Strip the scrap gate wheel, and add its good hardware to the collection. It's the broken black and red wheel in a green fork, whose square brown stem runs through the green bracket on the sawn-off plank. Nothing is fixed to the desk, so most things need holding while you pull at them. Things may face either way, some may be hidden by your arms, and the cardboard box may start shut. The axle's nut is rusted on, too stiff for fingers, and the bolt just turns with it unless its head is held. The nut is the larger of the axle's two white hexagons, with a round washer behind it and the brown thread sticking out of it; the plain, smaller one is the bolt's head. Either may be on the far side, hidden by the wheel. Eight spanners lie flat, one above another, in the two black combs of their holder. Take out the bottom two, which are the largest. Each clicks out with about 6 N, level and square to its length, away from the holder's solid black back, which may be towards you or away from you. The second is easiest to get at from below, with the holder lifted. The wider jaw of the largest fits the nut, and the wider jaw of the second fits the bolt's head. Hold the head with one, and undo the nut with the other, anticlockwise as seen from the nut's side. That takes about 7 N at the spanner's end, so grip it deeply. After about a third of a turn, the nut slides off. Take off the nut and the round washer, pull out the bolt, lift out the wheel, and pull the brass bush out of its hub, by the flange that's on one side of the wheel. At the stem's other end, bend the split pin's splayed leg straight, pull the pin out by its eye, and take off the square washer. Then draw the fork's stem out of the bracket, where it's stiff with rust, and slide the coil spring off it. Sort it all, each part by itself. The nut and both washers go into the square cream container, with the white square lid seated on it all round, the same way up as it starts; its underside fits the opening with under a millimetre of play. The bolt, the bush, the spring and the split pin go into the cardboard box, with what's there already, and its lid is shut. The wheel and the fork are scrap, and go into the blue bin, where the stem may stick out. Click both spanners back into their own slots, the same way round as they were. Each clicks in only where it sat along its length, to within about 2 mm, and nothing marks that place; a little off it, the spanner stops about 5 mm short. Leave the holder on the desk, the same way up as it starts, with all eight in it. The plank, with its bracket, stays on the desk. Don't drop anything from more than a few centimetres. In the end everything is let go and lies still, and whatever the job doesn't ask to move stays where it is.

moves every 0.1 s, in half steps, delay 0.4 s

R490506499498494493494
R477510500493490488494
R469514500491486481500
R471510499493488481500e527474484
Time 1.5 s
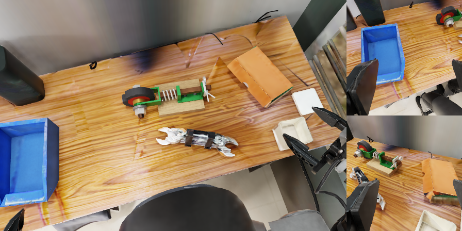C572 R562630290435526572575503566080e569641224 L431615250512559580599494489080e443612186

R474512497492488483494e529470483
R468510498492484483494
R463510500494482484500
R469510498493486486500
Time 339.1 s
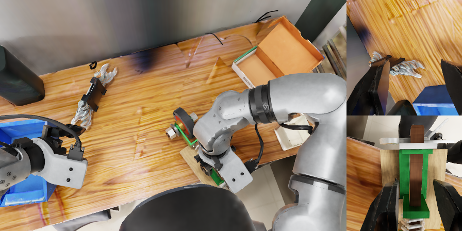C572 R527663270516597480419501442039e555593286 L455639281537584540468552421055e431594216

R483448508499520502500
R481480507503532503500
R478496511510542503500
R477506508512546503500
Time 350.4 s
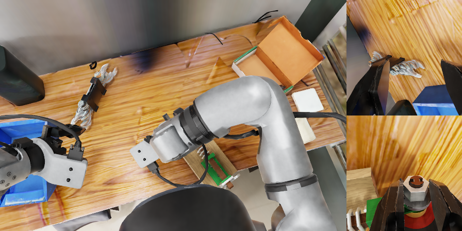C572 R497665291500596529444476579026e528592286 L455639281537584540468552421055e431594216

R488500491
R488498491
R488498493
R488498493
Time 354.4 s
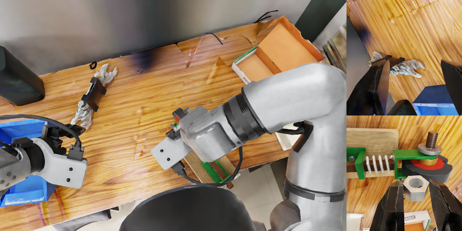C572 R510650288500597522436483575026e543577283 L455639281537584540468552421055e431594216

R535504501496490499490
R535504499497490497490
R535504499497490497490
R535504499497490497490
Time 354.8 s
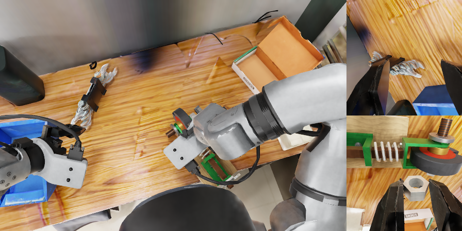C572 R515650288500598521434484573026e549576282 L455639281537584540468552421055e431594216

R535504499496492499490
R534504497495492497490
R534504497495490497490e528492481
R534506497495490497490e528494479
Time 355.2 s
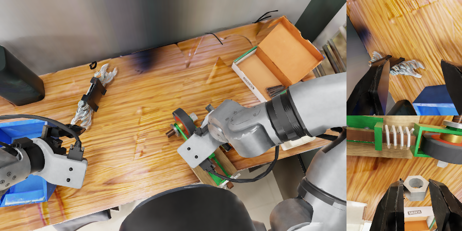C572 R521650288500598519431486571026e556575280 L455639281537584540468552421055e431594216

R538508496495492497490
R541510494495492497490
R538506496495490497490
R536506495495490497490
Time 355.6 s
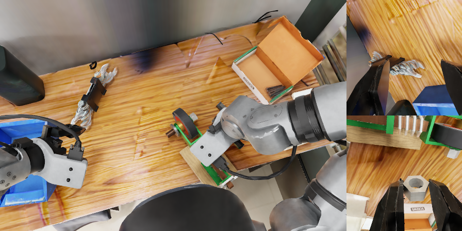C572 R526649289499598517428487568026e563575276 L455639281537584540468552421055e431594216

R536506497495490497490
R535506499495492497490e542528476
R535506499495492497490e542532474
R535504501497492497490
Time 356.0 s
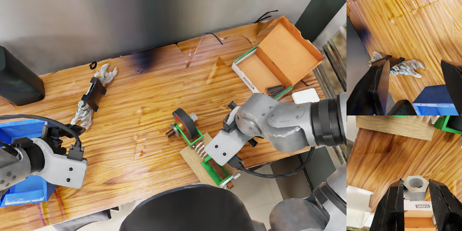C572 R533650289499599515426489566026e569575272 L455639281537584540468552421055e431594216

R529498506501488498490
R535502501497490497490
R535506499495490497490
R537506500495490497490
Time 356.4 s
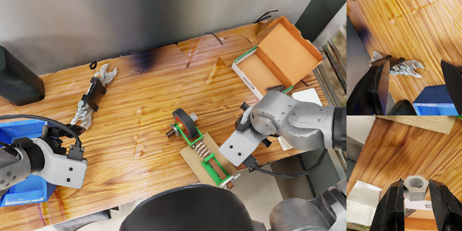C572 R539650288499599511424492565026e576579267 L455639281537584540468552421055e431594216

R535504499495490497490
R534504497495492497490
R534504497495492497490
R536504497495492497490
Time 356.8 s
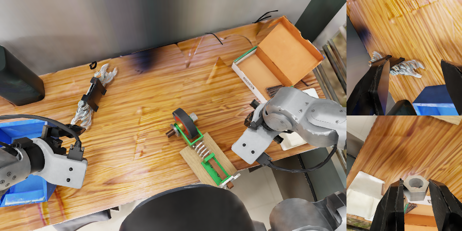C572 R544650289498599510421492561026e581582262 L455639281537584540468552421055e431594216

R537504500495492497490
R535504499495492497490
R536504497495492497490
R538504496495492497490
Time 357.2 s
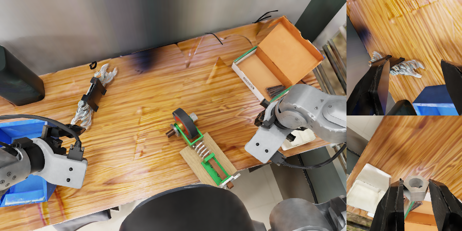C572 R550650290499600508419494558026e584585258 L455639281537584540468552421055e431594216

R538504496495492497490
R536506495495494497490
R532506496495494497490
R530506496494494498490
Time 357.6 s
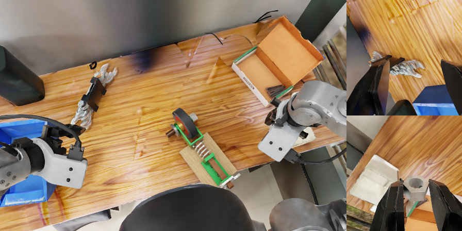C572 R556650290499600507416496555026e585586256 L455639281537584540468552421055e431594216

R528504495494494498490
R526504495494496498490
R522504496494496498490
R520506495494496498490
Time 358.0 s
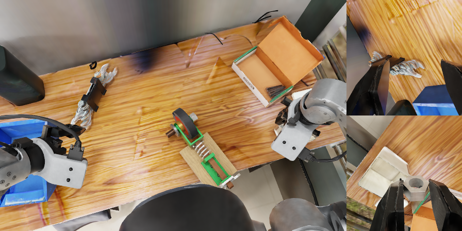C572 R562650290500600505414498552026e586587254 L455639281537584540468552421055e431594216

R518506494494496498490
R516504494
R516504496
R514504495
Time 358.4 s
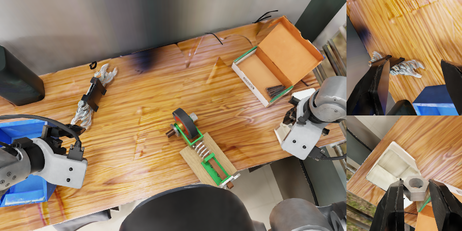C572 R566650290500600503413499550026e586587254 L455639281537584540468552421055e431594216

R514504495497498497490
R514504495
R514504495496498499490
R514504495496498499490
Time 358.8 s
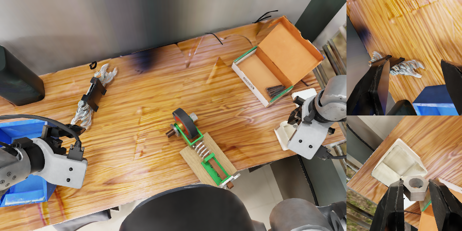C572 R568650291501600502412500548026e586587254 L455639281537584540468552421055e431594216

R514504495494496498490
R514504495494496498490
R514506495494496498490
R514506495
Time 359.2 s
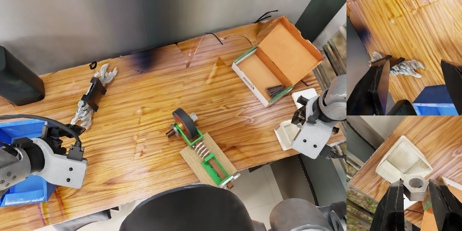C572 R570650291501600502412500547026e586587254 L455639281537584540468552421055e431594216

R512504495
R508504494
R503504495
R502504494
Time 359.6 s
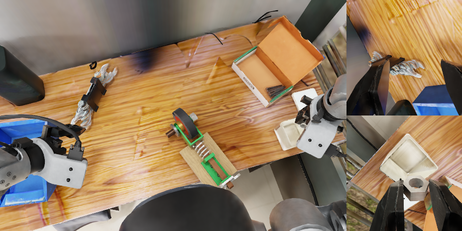C572 R572650291501600501411501546026e585587255 L455639281537584540468552421055e431594216

R502504494
R502504494
R502504494
R502504494
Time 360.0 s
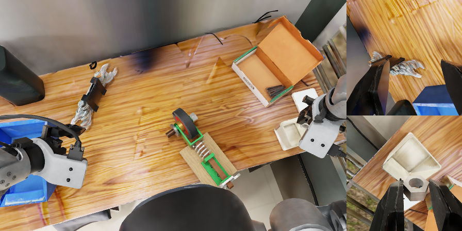C572 R573650291501600501411501545026e585587255 L455639281537584540468552421055e431594216

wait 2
R501514498
R502522501
R504528501
R506528502
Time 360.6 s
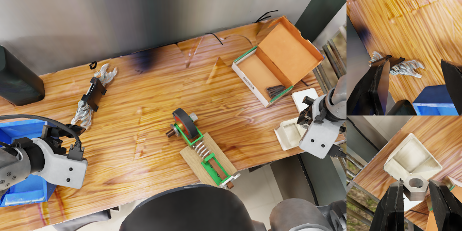C572 R573651290502600500411502546026e585587255 L455639281537584540468552421055e431594216

R508524502
R508522502
R506516502
R504514501
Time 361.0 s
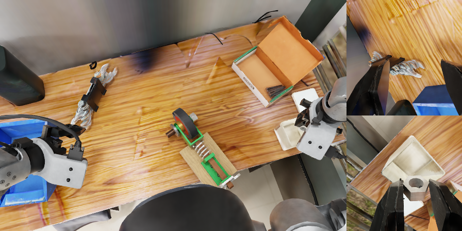C572 R573654290501600499411501545026e585586257 L455639281537584540468552421055e431594216

R504514501
R504516499
R504516499
R504514499e501508502
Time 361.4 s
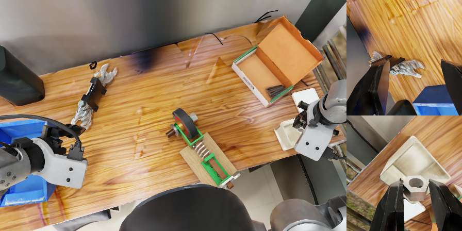C572 R574657290501600499411501545026e584586259 L455639281537584540468552421055e431594216

R502514499e504510501
R498506508
R490498520508498500490
R494504513
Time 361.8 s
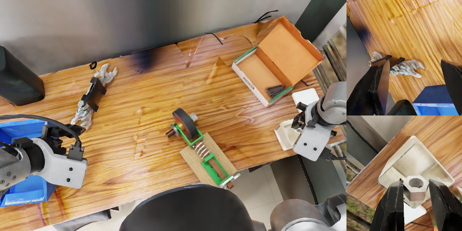C572 R574660290501600499411502545027e583585260 L455639281537584540468552421055e431594216

R499510504
R500512500
R502512499
R503512497
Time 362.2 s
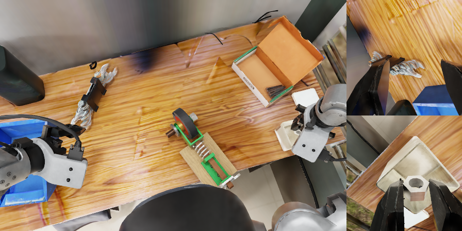C572 R574662290502600499411502546026e583587261 L455639281537584540468552421055e431594216

R503514497
R503512497
R503508497
R505504497
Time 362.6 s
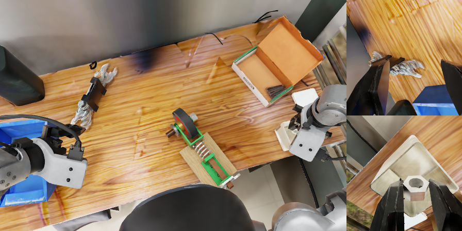C572 R573663291502600500411502545026e583587262 L455639281537584540468552421055e431594216

R505502497
R505502495
R505502495
R505502497
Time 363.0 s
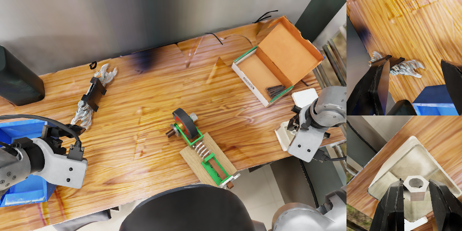C572 R573665291502600500411502545026e582587263 L455639281537584540468552421055e431594216

R505502497
R505502497
R505502497
R505502497
R505502497
R505502497
R505502497
R505502497
R505502497
R504502499
R503502497
R505502497
R504500499
R503500497
R502500499
R502500499
hold
hold
hold
R502500499500502500514
R502502499500502500507
R502502499500502500505
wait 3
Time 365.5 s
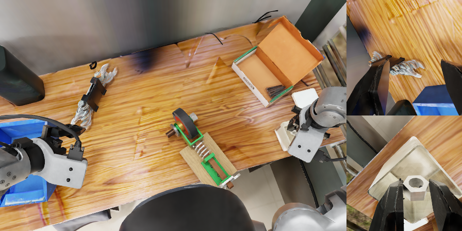C572 R574665291502600499411502545031e582587263 L455639281537584540468552421055e431594216

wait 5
R500466500
R500432500
R481414503501500502500
R464418505501500502500
R455446507503502503512
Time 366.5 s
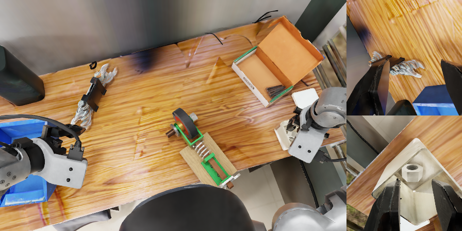C572 R574664290503600499411503546033e583587262 L455639281537584540468552421055e431594216

R454470508505502503512
R458488509506502502507
R457490513508504502500
R457490513508504502500
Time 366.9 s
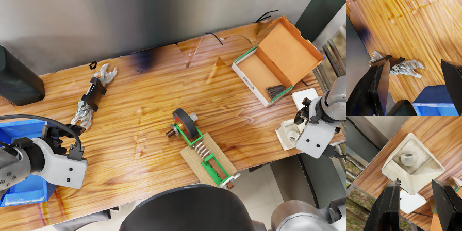C572 R573652291503600500413502549035e585586256 L455639281537584540468552421055e431594216

R455490513508504502500
R455490513508502502500
R457490513506502502500
R466490512
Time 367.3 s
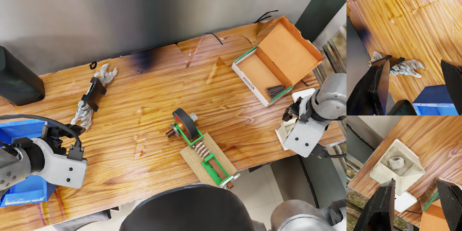C572 R567650291503600502414501552044e585586255 L455639281537584540468552421055e431594216

R466490510506502502508
R464490511508502502508
R458490511508502502505
R457490513508504502500
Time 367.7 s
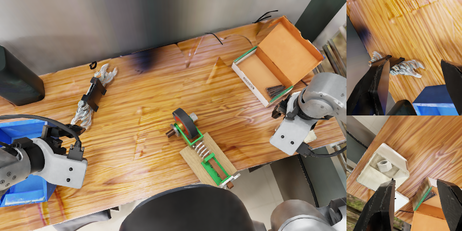C572 R561650293503600505416500554044e584586257 L455639281537584540468552421055e431594216

R457490513508504502500
R458490511508504502500
R458490511508504502500
R456488511508504502500
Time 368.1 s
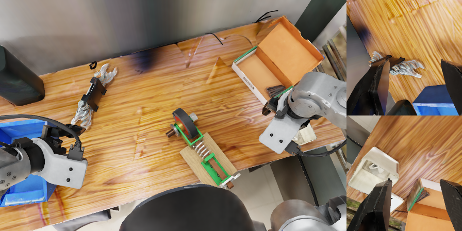C572 R556649294503600507418499557052e583585259 L455639281537584540468552421055e431594216

R466490512508502502500
R464490509508502502500
R463492509508502502500
R456490509508502502500
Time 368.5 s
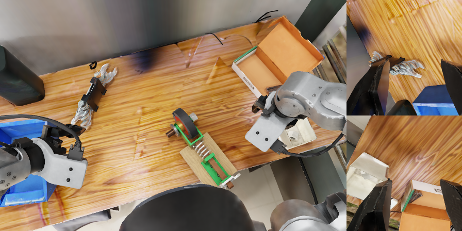C572 R550649295504600509420497560052e581584262 L455639281537584540468552421055e431594216

R456490509508504502500
R457490507508504502500
R457490507508504502500
R459490508510504503500
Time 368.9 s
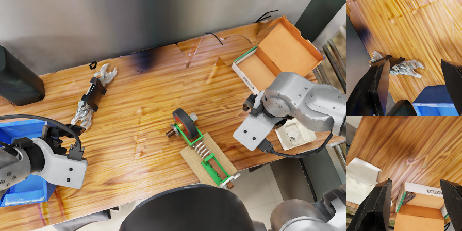C572 R545649295504599511422496562052e579583266 L455639281537584540468552421055e431594216

R456490509510504503500
R467490508508502502500
R465492505508502502500
R465494501507504504500
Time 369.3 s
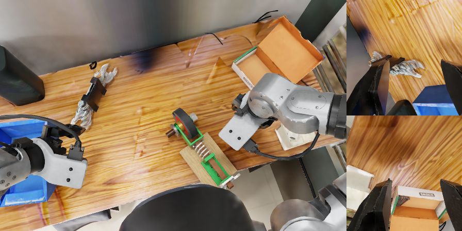C572 R539649296505599513424495565052e575582270 L455639281537584540468552421055e431594216

R457494499510504503500
R457496497510504503500
R462498496508506502500
R462498496507506504500
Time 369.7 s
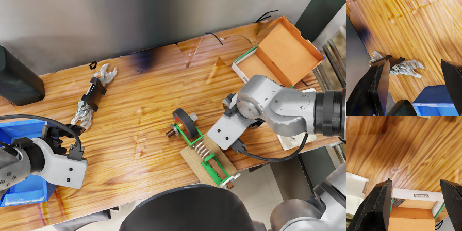C572 R534649296505599516426493567052e571581274 L455639281537584540468552421055e431594216

R462496496508506502500
R459496497508504502500
R469494498508502502500
R469496498507504504500
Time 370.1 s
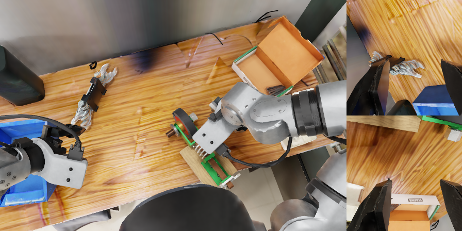C572 R528649295506598519428491569052e564580279 L455639281537584540468552421055e431594216

R466496497507504504500
R461498492508504502500
R460496494510506503500
R462496496509508505500
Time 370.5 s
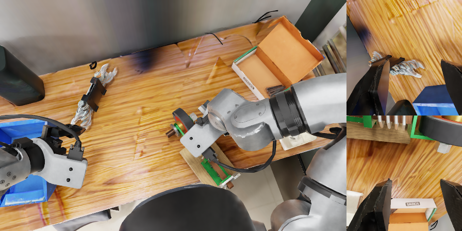C572 R523650294506598521431489571052e558581282 L455639281537584540468552421055e431594216

R461496498509508505500
R461496498509506505500
R460496495509506505500e449502505
R469492500507504504500e463492498
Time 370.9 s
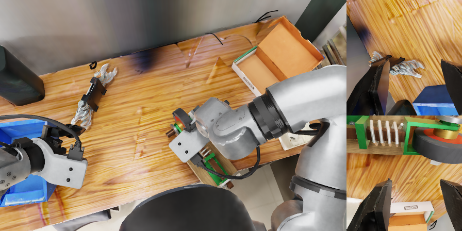C572 R518651291508597523433488573052e551584285 L455639281537584540468552421055e431594216

R472494497506506502500
R471496499505504503500
R468496496505504503500
R471494499507504504500e468492496
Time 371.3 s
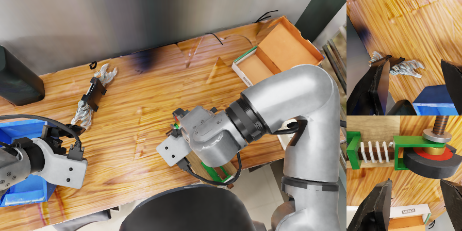C572 R512652290508596526435485575052e543587287 L455639281537584540468552421055e431594216

R472494497507504504500e467488493
R476496496505504503500
R478498496
R478496498503502503500
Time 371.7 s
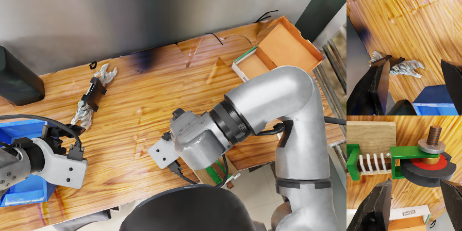C572 R509653289509596528437483576052e538588287 L455639281537584540468552421055e431594216

R478494498e478482490
R480494499503502503500e476478487
R482496497
R485500496503502503500
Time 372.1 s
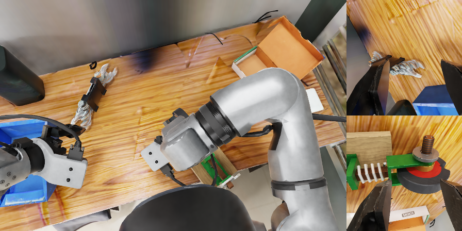C572 R506653288509595530439481577052e533588286 L455639281537584540468552421055e431594216

R482496499
R482496499e477476484
R480496497503502503500e476470481
R482498497
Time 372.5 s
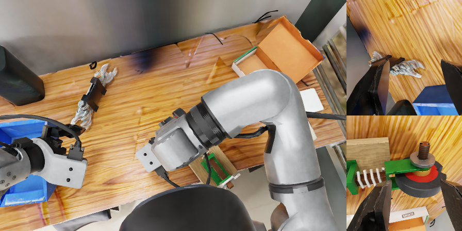C572 R503654288509595531441481578052e530586285 L455639281537584540468552421055e431594216

R486502496
R484498500503502503500
R484494500e481482485
R485494500e483480485
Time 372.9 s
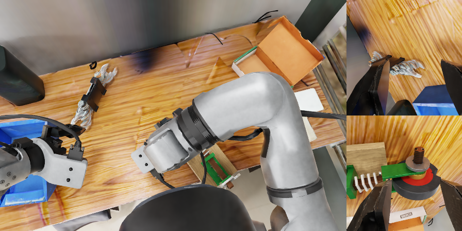C572 R501654287509594532441479578052e527583283 L455639281537584540468552421055e431594216

R489494501
R492498500
R493494504
R493494504
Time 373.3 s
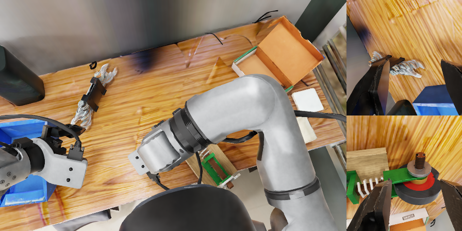C572 R500654287510594533443479579052e525583282 L455639281537584540468552421055e431594216

R493494504
R493492504
R493494504
R493492504
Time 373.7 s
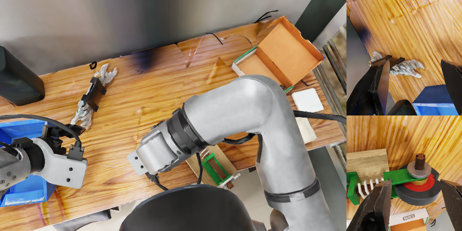C572 R500654286510594532443479579052e524582281 L455639281537584540468552421055e431594216

R493492504
R493494504
R491492504
R491492504
R493492504
R491494504
R493494504
R493494504
R493492504
R493494504
R493494504
R493494504
R493494502
R493494504
R493494502
R493494502
R495494503
R493494502
R495504509
R497512512
R496518514
R496516515
R494516515503500503500
R496514514
R497512512
R495510511
R495510511503498503500
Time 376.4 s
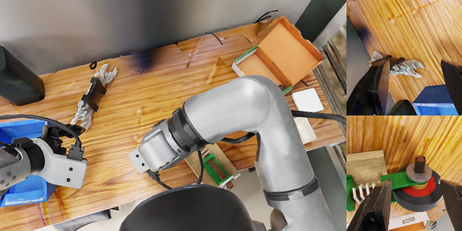C572 R500657288510594532443479580052e524584282 L455639281537584540468552421055e431594216

R494506509
R494506507
R494506509
R496508507
